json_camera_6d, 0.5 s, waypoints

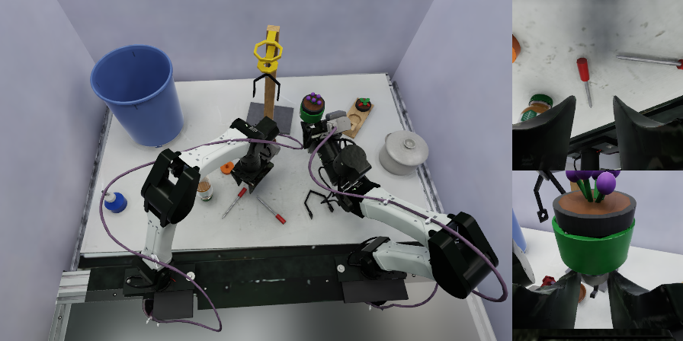R 146 -133 852, -34 -89 32, 94 -30 15, 31. L -32 47 982, 6 44 89, 78 54 -32, 42. Camera 957, 0 -47 -88
{"right": {"position": [0.146, -0.133, 0.852], "rotation": [0.039, -0.353, -0.935, 0.941, -0.301, 0.153], "gripper": 0.031}, "left": {"position": [-0.032, 0.047, 0.982], "rotation": [0.625, -0.715, 0.313, 0.779, 0.540, -0.319], "gripper": 0.042}}

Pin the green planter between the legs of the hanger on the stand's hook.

{"right": {"position": [0.146, -0.133, 0.852], "rotation": [0.039, -0.353, -0.935, 0.941, -0.301, 0.153], "gripper": 0.000}, "left": {"position": [-0.042, 0.046, 0.988], "rotation": [0.603, -0.724, 0.335, 0.797, 0.531, -0.288], "gripper": 0.042}}
